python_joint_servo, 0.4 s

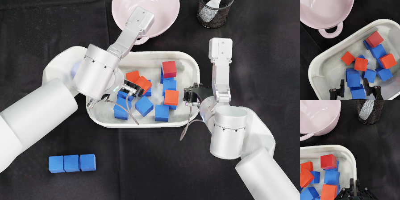R joints 17 17 -29 -99 67 45 -55, 505 -114 64, 65 8 -76, -4 -99 -14, 4. L joints -69 24 81 -81 -110 58 46, 508 52 100, 30 -18 -94, -52 -85 0, 41. Camera 91 22 1110, 35 -2 -94, -6 -100 0
right.servo_j([0.293, 0.298, -0.515, -1.734, 1.161, 0.780, -0.951])
right.gripper.move(0.004)
left.servo_j([-1.207, 0.425, 1.411, -1.407, -1.920, 1.011, 0.799])
left.gripper.move(0.041)

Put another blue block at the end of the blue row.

right.gripper.move(0.000)
left.servo_j([-1.222, 0.407, 1.519, -1.353, -1.874, 0.928, 0.702])
left.gripper.move(0.040)
